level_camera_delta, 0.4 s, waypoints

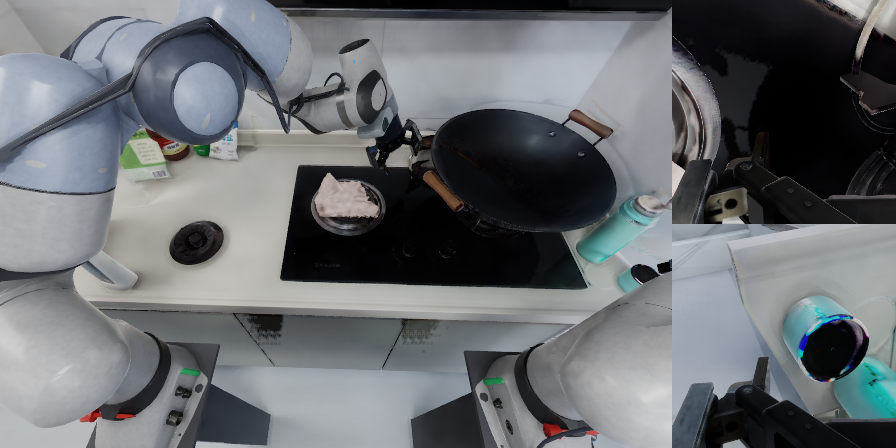R 722 607 303, -26 94 21, -95 -30 14, 88. L 178 606 654, 42 91 -5, 84 -37 40, 87. Camera 687, -1 81 59, 100 1 0

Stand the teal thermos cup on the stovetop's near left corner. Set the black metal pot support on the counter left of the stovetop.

R499500501500500499501 L503507504501498500501
